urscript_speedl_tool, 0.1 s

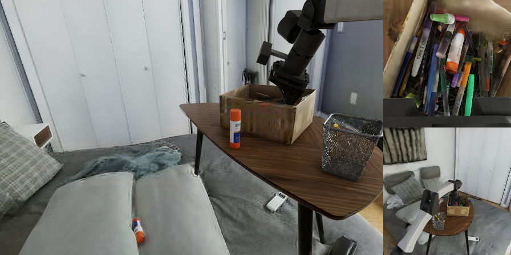R 279 213 660, -26 89 36, 34 -27 90, 21. Camera 304, -2 39 92, 100 6 0

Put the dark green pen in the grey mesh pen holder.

speedl(in_tool([-0.001, 0.003, 0.024, 0.00, 0.00, 0.00]), a=5)
rq_move(184)
